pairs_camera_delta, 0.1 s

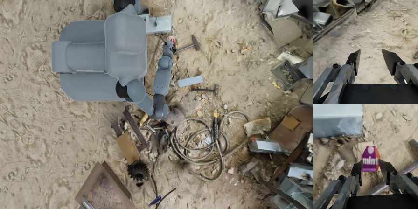R 116 -466 1938, 19 -63 75, 98 7 -19, 33. L 260 -802 1741, 78 17 60, -25 97 6, 44. Camera 2022, -2 4 -100

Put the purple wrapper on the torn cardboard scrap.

R: position x=+1 y=+0 z=+1 rotation rx=-0.1 ry=+0.3 rz=+0.0 grip=-16 | L: position x=+0 y=+0 z=+0 grip=-1
